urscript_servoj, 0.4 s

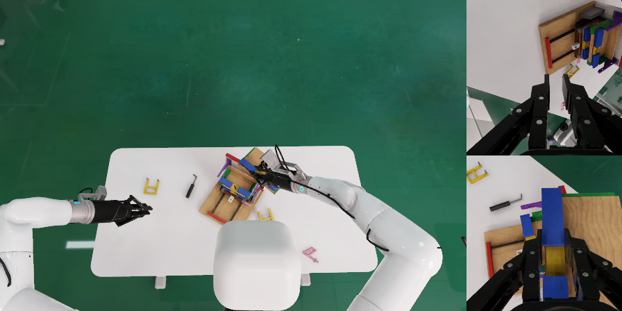R joints -48 52 58 75 -40 -26 47, 601 -67 302, 48 56 -68, 76 -65 0, 24. L joints 56 -20 -92 -58 -122 -83 52, 433 310 293, 31 -53 -79, 65 -49 58, 15. Camera 75 8 1393, 47 1 -88, 4 -100 1
servoj([-0.8393, 0.9057, 1.0080, 1.3108, -0.7060, -0.4520, 0.8234]) # right
rq_move(196) # right
servoj([0.9792, -0.3568, -1.6142, -1.0181, -2.1368, -1.4527, 0.9125]) # left
rq_move(217) # left

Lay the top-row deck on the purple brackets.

servoj([-1.0128, 1.1000, 1.2410, 0.8964, -0.6183, -0.7789, 0.5161]) # right
rq_move(255) # right
rq_move(215) # left
